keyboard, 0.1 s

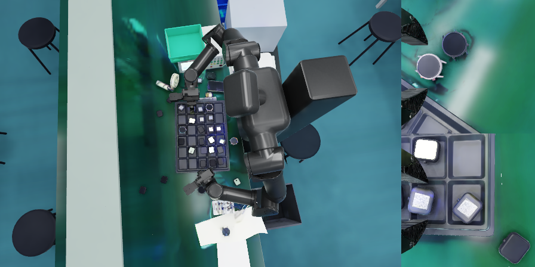R -47 1445 542, 0 100 0, -4 0 100, 55. L 33 1431 70, 1 100 0, -57 1 82, 65. Camera 1483, 1 97 24, 100 -1 0

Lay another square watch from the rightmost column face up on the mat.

R> f2 x3
